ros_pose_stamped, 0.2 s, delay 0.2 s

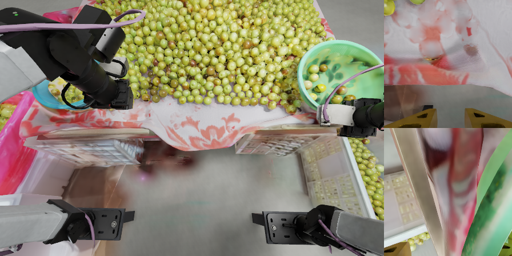R 297 -455 466, 37 -20 -91, 92 -10 39, 47. L 298 198 544, 24 2 -97, 1 -100 -1, 18. Camera 54 2 923, 42 1 -91, 2 -100 -1
right_pose: {position: {x: 0.2974, y: -0.4546, z: 0.4661}, orientation: {x: 0.737, y: 0.642, z: 0.075, w: 0.200}}
right_gripper: {position: 0.0472}
left_pose: {position: {x: 0.2983, y: 0.1984, z: 0.5440}, orientation: {x: -0.992, y: -0.002, z: -0.122, w: 0.008}}
left_gripper: {position: 0.0183}

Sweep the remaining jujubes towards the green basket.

right_pose: {position: {x: 0.2927, y: -0.4496, z: 0.4962}, orientation: {x: 0.735, y: 0.638, z: 0.088, w: 0.211}}
right_gripper: {position: 0.0476}
left_pose: {position: {x: 0.2984, y: 0.1984, z: 0.5441}, orientation: {x: -0.992, y: -0.002, z: -0.123, w: 0.008}}
left_gripper: {position: 0.0180}
